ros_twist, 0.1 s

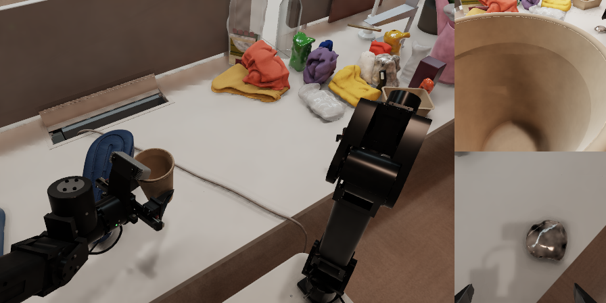R 190 -617 77, 41 -40 -82, -71 -70 -1, 72. L 299 -102 163, 34 -89 -30, -94 -35 0, 63. Camera -123 -1 702, 58 -36 -73, -54 -84 0

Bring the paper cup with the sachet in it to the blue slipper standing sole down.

right_twist: {linear: {x: -0.001, y: 0.004, z: 0.005}, angular: {x: 0.03, y: -0.01, z: -0.02}}
right_gripper: {position: 0.071}
left_twist: {linear: {x: 0.000, y: 0.000, z: 0.000}, angular: {x: 0.00, y: 0.00, z: 0.00}}
left_gripper: {position: 0.052}
